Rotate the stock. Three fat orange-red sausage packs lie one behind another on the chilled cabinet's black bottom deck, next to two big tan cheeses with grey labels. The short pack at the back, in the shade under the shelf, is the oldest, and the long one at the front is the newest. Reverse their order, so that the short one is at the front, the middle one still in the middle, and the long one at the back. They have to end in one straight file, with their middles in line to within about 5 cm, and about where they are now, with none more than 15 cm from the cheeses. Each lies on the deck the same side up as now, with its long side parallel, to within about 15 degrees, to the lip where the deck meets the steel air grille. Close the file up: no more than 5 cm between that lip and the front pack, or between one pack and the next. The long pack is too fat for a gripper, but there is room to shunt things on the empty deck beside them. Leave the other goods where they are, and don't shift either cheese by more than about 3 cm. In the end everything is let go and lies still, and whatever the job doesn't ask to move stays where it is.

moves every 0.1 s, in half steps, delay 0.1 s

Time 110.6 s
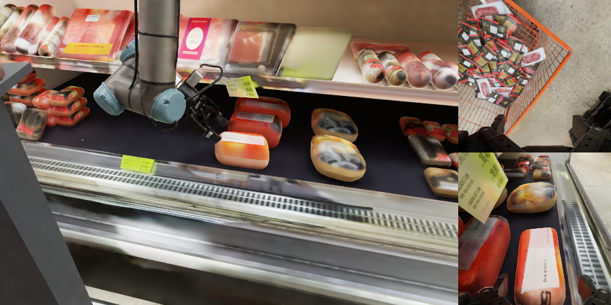C533 R499607435573567487483500402088 L343431182453588491515498401087

R450496466501470502500
R440486459502462500500
R430474455502456499500
R423460453503452497500
R418446454502448492500
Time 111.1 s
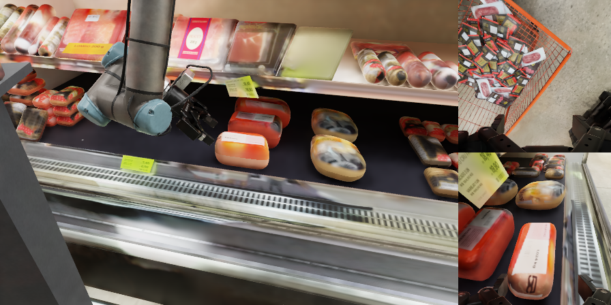C533 R492606431574567500499502400088 L343431182453588491515498401087

R418432456502448490500
R419422459501448488500
R424418464499452485500
R432420468499456485500
R442428474499464485500
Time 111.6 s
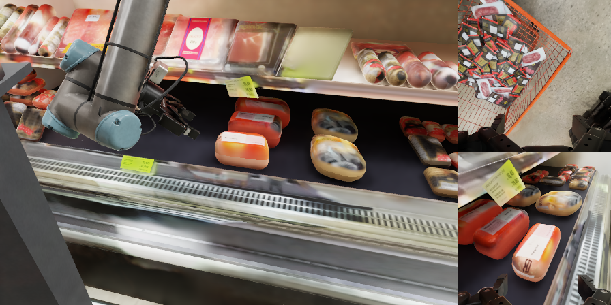C533 R481596425575563521525502403088 L343431182453588491515498401087

R457444480499474487500
R470462487500482492500
R481478492499490496500
R489490493
R493496494
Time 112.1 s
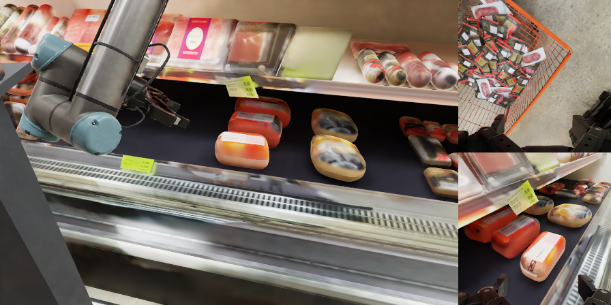C533 R475588423575559531538500407088 L343431182453588491515498401087

R497500495
R497502495
R499502498
hold
hold
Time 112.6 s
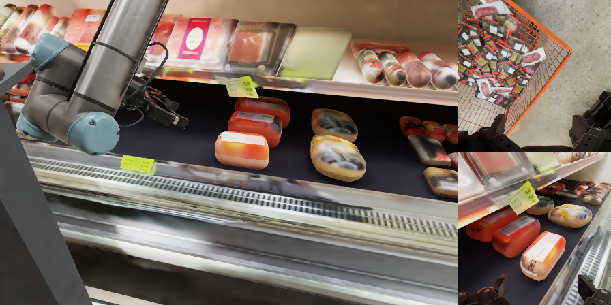C533 R474587422575559531538500408088 L343431182453588491515498401087

hold
hold
hold
hold
hold
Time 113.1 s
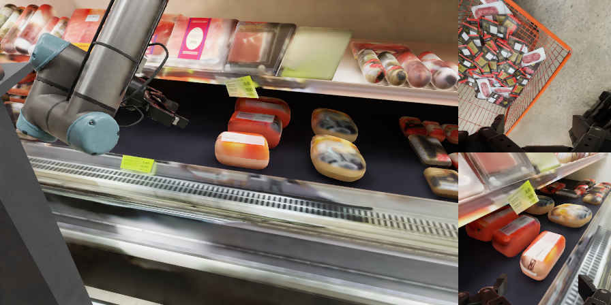C533 R474588422575559531538500408088 L343431182453588491515498401087

hold
hold
hold
hold
hold
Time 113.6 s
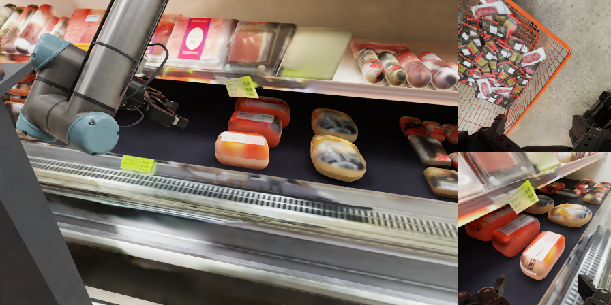C533 R474588422575559531538500408088 L343431182453588491515498401087

hold
hold
hold
hold
hold
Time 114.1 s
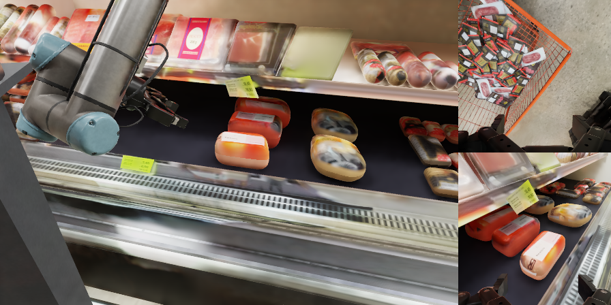C533 R474588422575559531538500408088 L343431182453588491515498401087

done
